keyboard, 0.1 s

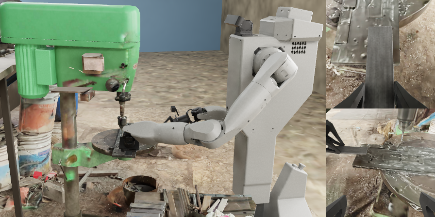R 9 720 2021, -92 37 -12, -13 -1 99, 89. L -184 789 1856, -9 74 67, 100 9 4, 36. Camera 926, 0 28 96, 100 0 0

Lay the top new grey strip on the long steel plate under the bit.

L> a7 f2 w13 x17
